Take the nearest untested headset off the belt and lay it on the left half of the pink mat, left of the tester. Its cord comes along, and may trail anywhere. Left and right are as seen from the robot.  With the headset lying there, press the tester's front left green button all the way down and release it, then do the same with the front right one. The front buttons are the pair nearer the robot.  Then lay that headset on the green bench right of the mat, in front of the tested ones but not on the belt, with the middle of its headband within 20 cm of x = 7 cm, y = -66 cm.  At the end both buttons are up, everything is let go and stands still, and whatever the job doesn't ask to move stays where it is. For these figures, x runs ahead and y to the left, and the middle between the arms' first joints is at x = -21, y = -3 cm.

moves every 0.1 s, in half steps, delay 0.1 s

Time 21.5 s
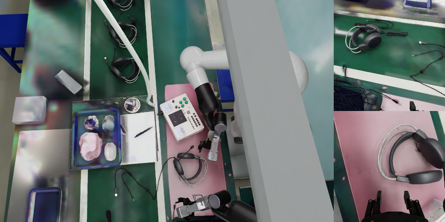C571 R553851307482590461402489519048e532779405 L515834234439576480469500595069e613741214

R501508464498496502513
R504508466498496502508
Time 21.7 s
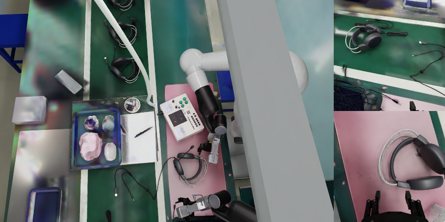C571 R552852303482590460402488518056e532780402 L515834234439576480469500595069e613741214

R501508474
R503506482
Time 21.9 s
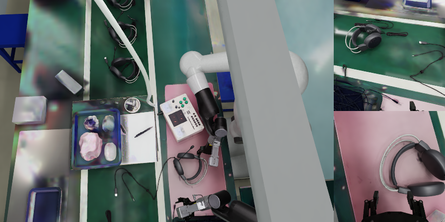C571 R552852300482589459402488517060e533781399 L515834234439576480469500595069e613741214

R503504484498498500509e505514493
R503504484498498500509e505516493
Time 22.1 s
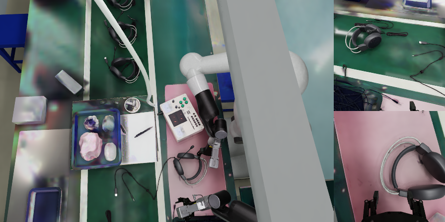C571 R552853298482589458402487516062e533782397 L515834234439576480469500595069e613741214

R503506486498500500506
R503504484
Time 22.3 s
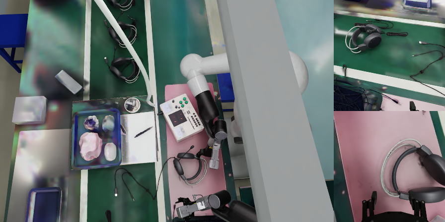C571 R552853297481589458402487516068e533783397 L515834234439576480469500595069e613741214

R503504484
R503504486500498500500
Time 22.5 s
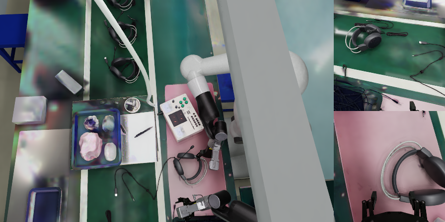C571 R552854295481588457402487516068e534783396 L515834234439576480469500595069e613741214

R501502492
hold
